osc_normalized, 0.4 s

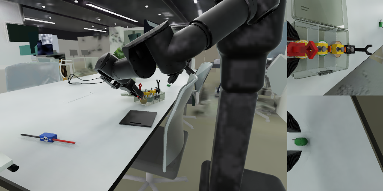R 388 -445 41, 47 -19 -86, 38 93 0, 32. L 442 68 57, -26 -72 -65, -94 34 0, 31. Camera 89 833 297, 38 -89 -28, -92 -39 -1

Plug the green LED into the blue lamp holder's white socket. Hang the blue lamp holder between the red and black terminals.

[0.000, 0.000, 0.000, 0.000, 0.000, 0.000, 0.30, 0.007, 0.033, 0.026, 0.000, 0.000, 0.000, 0.32]
